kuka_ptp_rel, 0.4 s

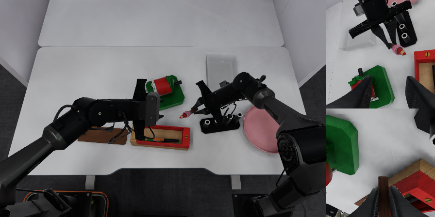R joints 13 106 -65 40 52 45, 331 -123 119, 2 55 -84, -84 -44 -31, 12. L joints -36 82 -61 -32 34 85, 267 11 269, 34 -65 -68, -88 4 -47, 37. Camera -4 -4 876, 41 0 -91, 0 -100 0

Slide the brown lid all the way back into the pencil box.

R: PTP_REL {A1 1.82, A2 0.35, A3 -1.89, A4 -1.85, A5 1.55, A6 -4.42}
R: GRIP(0.0)
L: PTP_REL {A1 3.13, A2 -6.98, A3 -1.13, A4 3.50, A5 8.09, A6 -4.17}
L: GRIP(38.2)
